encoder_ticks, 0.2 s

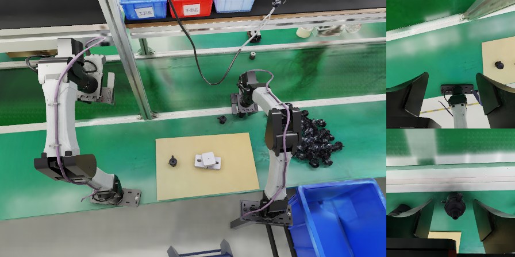R joints 12 128 98 -42 1 2, 458 -209 20, 32 6 -95, 18 -98 0, 70. L joints 11 86 110 -88 6 10, 274 351 300, 44 -3 -90, -1 -100 3, 87. Camera -149 -7 947, 47 3 -88, 10 -100 2
2189,3502,3168,1570,2055,2069,70,2174,3032,3297,1047,2121,2157,87

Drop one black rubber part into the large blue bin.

2182,3506,3154,1582,2051,2065,30,2174,3032,3297,1047,2121,2157,87
